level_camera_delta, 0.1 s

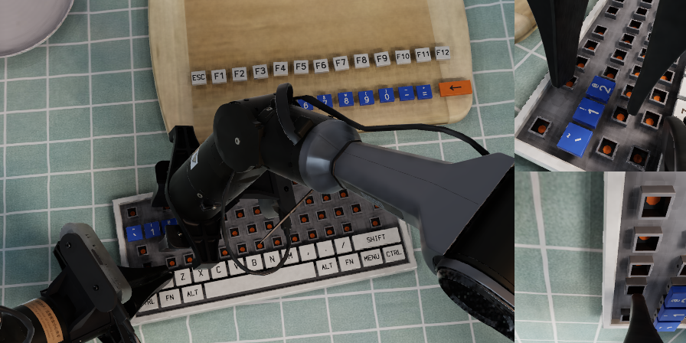R -115 839 234, -47 87 -11, 19 -2 -98, 43. L -124 841 176, 67 57 47, 57 1 -82, 0. Camera 872, -2 94 33, 100 3 0

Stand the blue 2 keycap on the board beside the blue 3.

R500500500500500500496 L497508495497501504500
